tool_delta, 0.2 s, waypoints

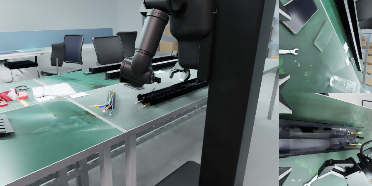R 238 382 1376, -37 87 -34, -67 0 74, 107. L 71 399 1423, 19 51 84, 98 -3 -20, 107. Camera 457, 0 32 95, 100 0 0

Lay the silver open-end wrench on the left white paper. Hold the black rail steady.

R500500500 L491511506499498504500
